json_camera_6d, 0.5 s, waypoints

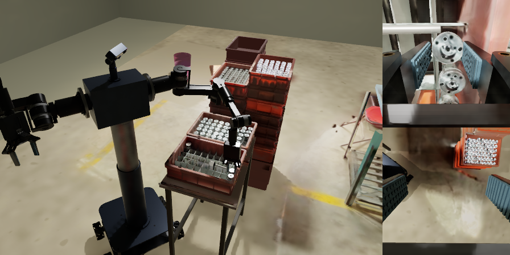R -689 139 1216, 17 93 31, -36 36 -86, 84. L 242 258 1727, 6 82 58, 92 18 -34, 37. Base. Head 45 42. Camera 1279, 0 -83 -56
{"right": {"position": [-0.689, 0.139, 1.216], "rotation": [0.915, -0.034, -0.401, -0.363, 0.358, -0.860], "gripper": 0.084}, "left": {"position": [0.242, 0.258, 1.727], "rotation": [0.377, -0.551, 0.745, 0.925, 0.176, -0.338], "gripper": 0.037}, "base": [0.000, 0.000, 0.000], "head": [0.787, 0.734]}

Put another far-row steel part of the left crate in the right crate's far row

{"right": {"position": [-0.689, 0.139, 1.215], "rotation": [0.915, -0.035, -0.401, -0.364, 0.357, -0.860], "gripper": 0.084}, "left": {"position": [0.244, 0.236, 1.716], "rotation": [0.380, -0.549, 0.745, 0.923, 0.176, -0.341], "gripper": 0.025}, "base": [0.000, 0.000, -0.001], "head": [0.783, 0.732]}
